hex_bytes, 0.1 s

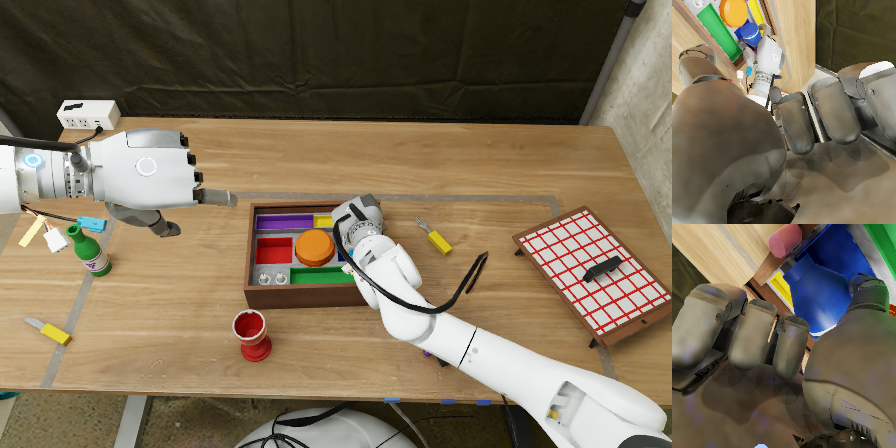R 34 817 565, 23 94 24, 2 24 -97, 51, tips -69 -134 229, -67 -200 230, -31 -147 129, -10 -149 125, 9 -156 118. L -182 510 400, 6 86 51, 89 -28 35, 68, tips -59 126 220, -59 207 221, -20 149 122, 1 151 118, 20 157 110. Camera 889, 0 80 59, 100 0 0

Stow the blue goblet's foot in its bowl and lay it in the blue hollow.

7FF80380D800800800F298008008008008008008008008008008008008008008008008008008008008003FD800800800800800800800800800800800800800800800
